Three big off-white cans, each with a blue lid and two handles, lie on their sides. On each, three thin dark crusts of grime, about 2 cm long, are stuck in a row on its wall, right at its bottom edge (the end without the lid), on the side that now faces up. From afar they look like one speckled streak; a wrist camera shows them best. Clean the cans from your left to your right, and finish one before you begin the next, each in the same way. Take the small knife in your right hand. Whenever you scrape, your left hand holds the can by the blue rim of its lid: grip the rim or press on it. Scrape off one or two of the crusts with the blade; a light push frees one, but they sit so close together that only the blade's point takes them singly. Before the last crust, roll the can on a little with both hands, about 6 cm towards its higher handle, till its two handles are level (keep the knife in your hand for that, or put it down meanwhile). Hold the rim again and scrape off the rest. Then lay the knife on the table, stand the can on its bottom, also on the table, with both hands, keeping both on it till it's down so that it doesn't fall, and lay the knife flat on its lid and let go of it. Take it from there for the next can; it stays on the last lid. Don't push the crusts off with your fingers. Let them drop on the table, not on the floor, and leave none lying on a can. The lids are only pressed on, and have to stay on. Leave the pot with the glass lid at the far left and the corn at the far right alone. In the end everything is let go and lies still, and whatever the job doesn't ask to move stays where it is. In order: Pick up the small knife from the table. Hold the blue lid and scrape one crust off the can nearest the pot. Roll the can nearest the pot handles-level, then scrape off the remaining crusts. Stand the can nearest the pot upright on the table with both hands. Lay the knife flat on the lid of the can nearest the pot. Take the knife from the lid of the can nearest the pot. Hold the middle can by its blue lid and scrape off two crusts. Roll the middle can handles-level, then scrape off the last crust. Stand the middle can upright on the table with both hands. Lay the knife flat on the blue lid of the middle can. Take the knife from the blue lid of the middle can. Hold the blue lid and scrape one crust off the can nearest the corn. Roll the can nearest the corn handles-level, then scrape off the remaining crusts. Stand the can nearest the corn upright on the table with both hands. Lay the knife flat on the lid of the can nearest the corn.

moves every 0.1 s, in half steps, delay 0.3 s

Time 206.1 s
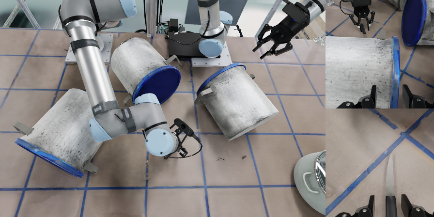C560 R526688314529591531572501430041 L602622385439573468448495585041

R496382580498508506500
R496378584498510506500
R494366592500510506500
R494354600500512508500
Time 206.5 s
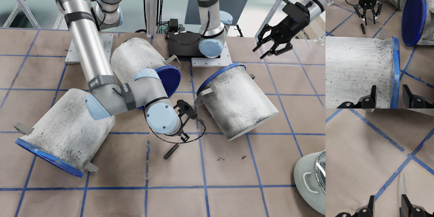C560 R525672324527592529569503428041 L602622385439573468448495585041

R492348604500512508500
R494382580498508506500
R494398570498508506500
R496414560498506504500
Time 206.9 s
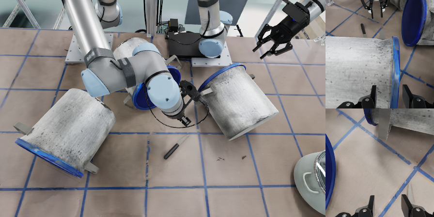C560 R525657334526592528566504425041 L602622385439573468448495585041

R496438544
R498456530
R498472518
R500484510
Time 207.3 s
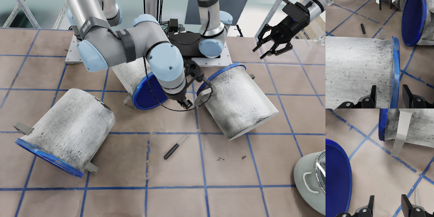C560 R524644343525593527563505423041 L602622385439573468448495585041

R500490506
R500494504
R500494502
hold
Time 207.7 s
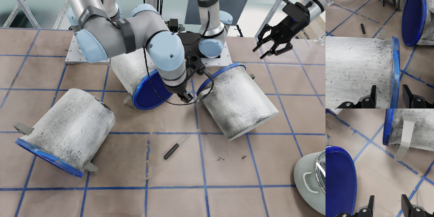C560 R524640346525593526562506422041 L602622385439573468448495585041

hold
hold
hold
hold
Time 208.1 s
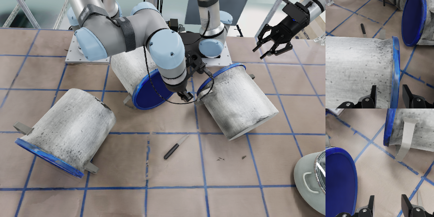C560 R524640346525593526562506422041 L602622385439573468448495585041

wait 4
L506510502500502498500
L516532504504504492500
L532564506510508484500
L548598508516514476500
L562624508520516468500
L572638508522518462500
L574636508520516460500
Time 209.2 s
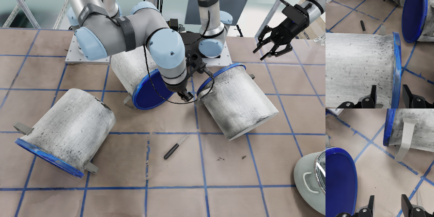C560 R524639346525593526562505422041 L604625385441575470449495586041

L566622506518514462500
L552596504514510470500
L534564502510506480500
L520538502506504488500
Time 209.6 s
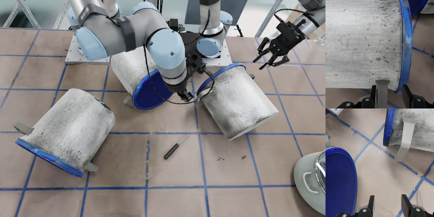C560 R524640346525593526562505422041 L612640386451585480455495589041

L510520502502502494500
L504510502
L500506500
hold
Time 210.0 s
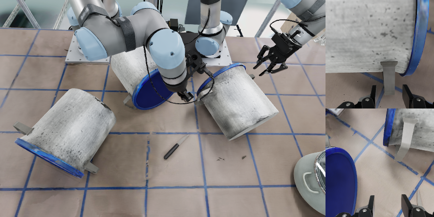C560 R524640346525593526562505422041 L617649387459590485457495590041

hold
hold
hold
hold
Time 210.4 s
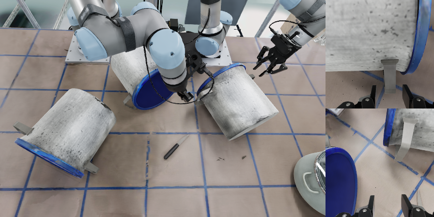C560 R524640346525593526562505422041 L618650387460591486457496590041

hold
R512502502500502502500
R542506510498510506500
R586512522496520512500
R628516536492530516500
R658520550490536518500
R664520556488536516500
R640516552490532512500
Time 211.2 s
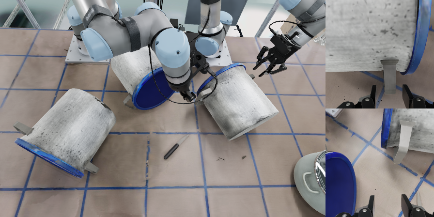C560 R528640347523594525559507420041 L618650387460591486457496590041

R598510538492522508500
R560506524494514504500
R532504512496508502500
R516502506
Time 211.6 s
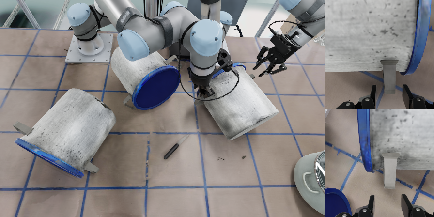C560 R546643353520596518547507412041 L618650387460591486458495590041

R508500502
R504500500
hold
hold
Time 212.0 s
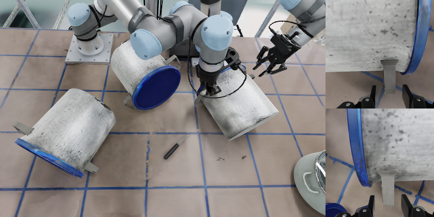C560 R551643355519597515543506410041 L618650387460591486457495590041

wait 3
R500504500 L500504500
R502508502 L496508500
R502516502502498498500 L494516500
R504524504 L488522498
R504522504 L488520500
R504524504 L486522498500500502500
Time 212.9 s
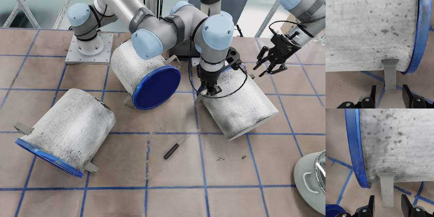C560 R552643355519597515542505410041 L618650387460591486457496590041

R504526502502500498500 L486524498
R502524502 L488522498
R502524502 L488522498500500504500
R502524502 L488522498
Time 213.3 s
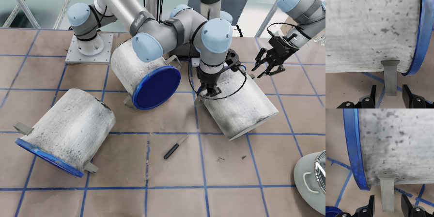C560 R552646356520597515543505410041 L617652386460591485457496590041

R502522504502500498500 L488522498
R502518502 L490518500
R502518504 L490516500
R502516502 L490516500
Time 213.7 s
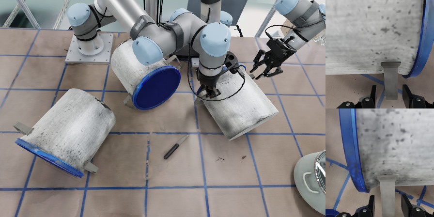C560 R553648356521597516543506410041 L616655386459590485457496590041

R502516502500498498500 L490516500
R502516502 L490516500
R502516502 L490514500500498502500
R502514502 L492512500
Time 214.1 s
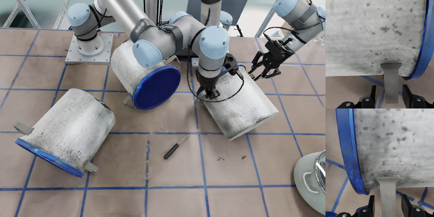C560 R553650356521596516543506410041 L615657386459590485457495590041

R502512502 L492512500
R500510502 L492512500
R500510502502500498500 L494510500
R500508502 L494510500
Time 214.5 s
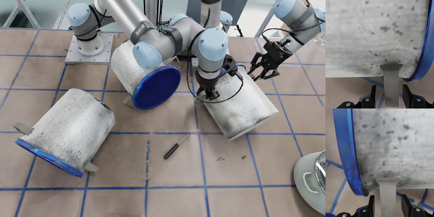C560 R554652356522596516544505410041 L614658386459590485457495590041

R500508502 L494510500
R500508502 L494510500
R500508502 L492510500
R500508502 L494508500
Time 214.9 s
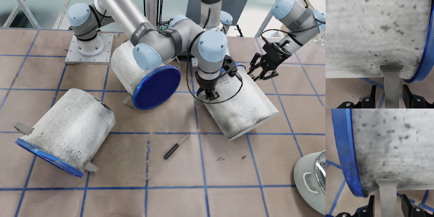C560 R554653356522596516544505410041 L614659386459590485457495590041

R500506502 L494508500
R500504502 L494508500500500502500
R500504502 L494508500
L494510500
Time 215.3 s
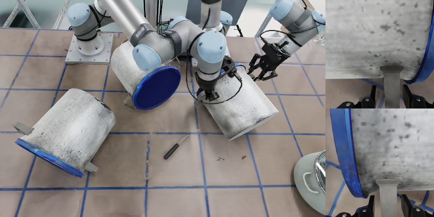C560 R554654356523596517544505410041 L613660385459590485457495590041

L494508500
L494506500
L496504502
L496504502
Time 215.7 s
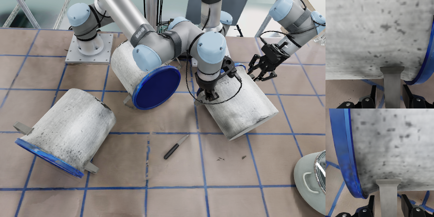C560 R554654356523596517544505410041 L613661385458589485457495590041

L496502502
hold
hold
hold
hold
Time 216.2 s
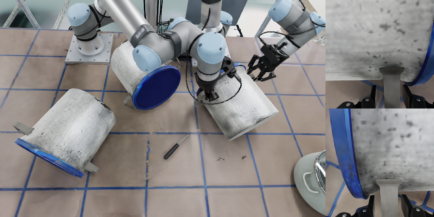C560 R554654357523596517544506410041 L612661385458589485457495590041

hold
R500500500500500500460 L502500500500500500460
R500500500500500500460 L502500500500500500460
R500500500500500500460 L502500500500500500460
R500498500
R500496500500500500475 L502496500500502500468
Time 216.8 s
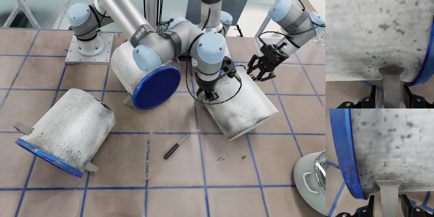C560 R554654357523596517544506410041 L612662385458589485457495590041

R500494502502500500478 L502494500500502500479
R502476510508504502478 L508476504508504504478
R506460520514508506478 L512458506514508506478
R508442532524514508490 L520436510524514508490
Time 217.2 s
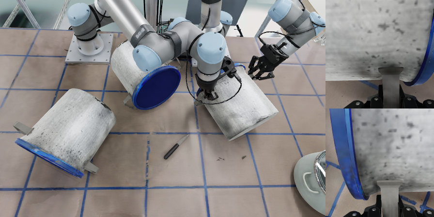C560 R554654357523596517544506410023 L612661386458589485457495590022

R512428542532518510490 L526420514532518510490
R514424550538520510490 L530414518536520510490
R514422556540522512490 L532412518540522510490
R516426560542524510490 L534416520542524510490
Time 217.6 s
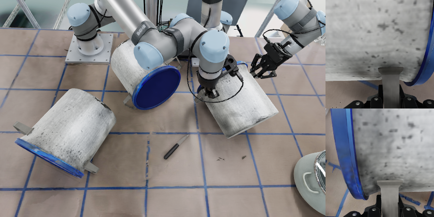C560 R554651359521595522541512410022 L613657386455589491460489591022

R516430562544524510490 L534420518544524510490
R518438564544526510490 L536428518544526508490
R518444564544526508490 L536434518544526508490
R518454558542524508490 L532444514542524506490
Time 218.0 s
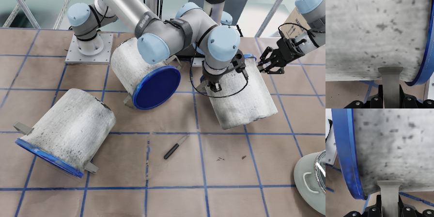C560 R556642365520591535532528410022 L617647389451587509469473591022

R518462554538522506490 L530454514538522506490
R516468548534520504490 L526462512534520504490
R516474546532518504490 L526468510534518504490
R516478544532518502490 L524472510532518502490
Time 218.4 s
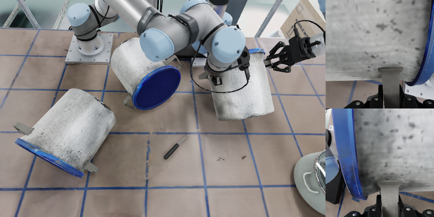C560 R558636373521584549521545414022 L621639391450581530479455587022

R516482542530518502490 L524474508532518502490
R516484542532518502490 L524478508532518502490
R518486542532518502490 L524480508532518502490
R518490542530518500490 L522482508530518500490
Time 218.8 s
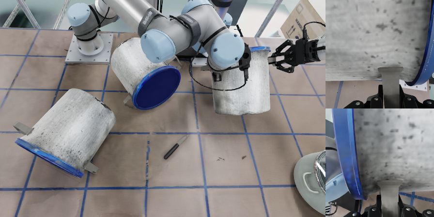C560 R560633379523577559514557419022 L624635392452575545487443581022

R518492542530518500490 L522484508530518500490
R518494544530518500490 L522486506530518500490
R518494542530518500490 L522488506530518500490
R518494544530518500490 L522490506530518500490
